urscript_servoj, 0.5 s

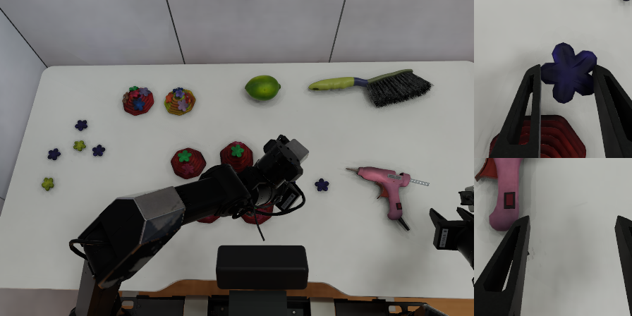R joints -28 58 -31 19 23 -21, 205 -363 115, 74 2 -67, 3 -100 0, 49. L joints -56 118 -87 21 8 -9, 285 -58 73, 41 -42 -81, -71 -70 0, 30. Camera -13 -1 846, 42 6 -91, 2 -100 -5
servoj([-0.4855, 1.0066, -0.5487, 0.3318, 0.4053, -0.3580]) # right
rq_move(126) # right
servoj([-0.9849, 2.0557, -1.5171, 0.3725, 0.1442, -0.1491]) # left
rq_move(175) # left

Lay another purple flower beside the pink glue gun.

rq_move(123) # right
servoj([-1.0948, 2.2436, -1.7244, 0.4019, 0.1375, -0.1263]) # left
rq_move(229) # left
